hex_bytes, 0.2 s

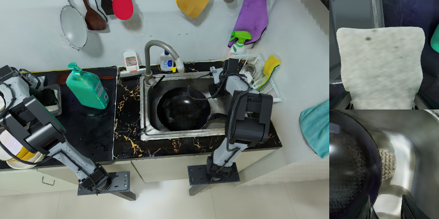R 245 774 532, -5 90 43, 97 -7 24, 32. L -521 724 441, -5 95 30, 98 -1 20, 56. Camera 1021, -1 87 49, 100 1 0

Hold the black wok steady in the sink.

800800800800800800AB78B077C88881C7D47AED3B
